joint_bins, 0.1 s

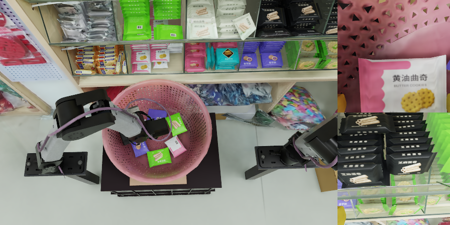R joints -52 70 76 -51 -39 -34, 274 -580 319, 83 -4 -55, -4 -100 1, 94. L joints -74 125 54 -20 -22 -94, 142 127 -93, 34 13 -93, 33 -94 -1, 87. Camera -173 -3 979, 34 1 -94, -3 -100 -2

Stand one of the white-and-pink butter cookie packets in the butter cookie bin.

128 128 128 128 128 128 255 128 129 129 128 128 128 234
